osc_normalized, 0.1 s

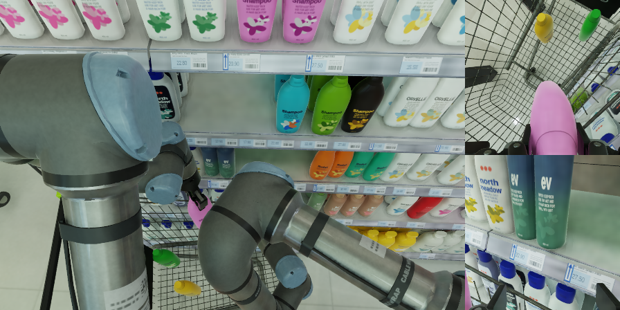R 489 8 -243, 80 43 -42, 47 -88 0, 87. L 458 153 -183, -16 -14 -98, 73 65 -21, 44. Camera 72 1 749, 52 5 -85, 5 -100 -2

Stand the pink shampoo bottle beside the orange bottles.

[-0.076, 0.071, -0.066, -0.015, 0.018, 0.052, -1.00, 0.000, 0.000, 0.000, 0.000, 0.000, 0.000, 0.89]
